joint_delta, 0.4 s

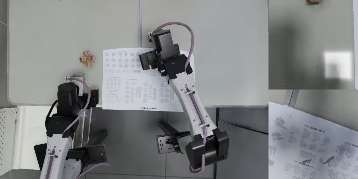R joints 9 95 75 -50 0 0, 374 -160 133, 34 6 -94, 15 -99 0, 94. L joints -12 69 42 -33 0 0, 283 161 99, 48 -10 -87, -20 -98 1, 92. Camera 217 -45 990, 4 -1 -100, -15 -99 0

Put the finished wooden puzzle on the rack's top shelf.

R500500500500500500501 L498579566512500497501
